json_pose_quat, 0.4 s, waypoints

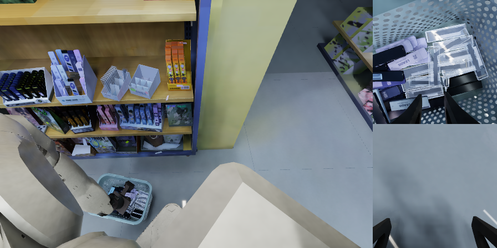R 473 -328 52, 77 -6 -63, 3 -99 13, 89. L 35 435 131, 27 4 -96, 16 -99 1, 24. Base. Head 40 58. Camera 106 86 1156, 41 35 -84, 65 -76 0
{"right": {"position": [0.473, -0.328, 0.052], "rotation": [0.052, 0.902, 0.043, 0.427], "gripper": 0.089}, "left": {"position": [0.035, 0.435, 0.131], "rotation": [0.008, -0.987, -0.079, -0.137], "gripper": 0.024}, "base": [0.000, 0.000, 0.000], "head": [0.703, 1.016]}

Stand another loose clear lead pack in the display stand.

{"left": {"position": [0.034, 0.434, 0.125], "rotation": [0.009, -0.987, -0.088, -0.138]}}
